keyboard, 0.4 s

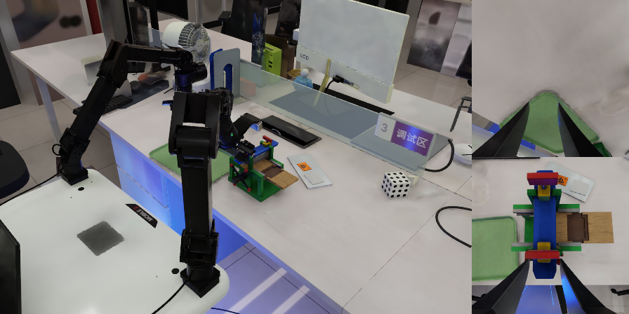R 14 618 927, 35 88 33, 67 1 -74, 44. L -187 691 1292, 0 100 -1, 99 0 10, 40. Camera 754, 0 55 83, 100 0 0

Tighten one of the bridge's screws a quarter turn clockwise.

R> a4 r15 s5 k1 q1
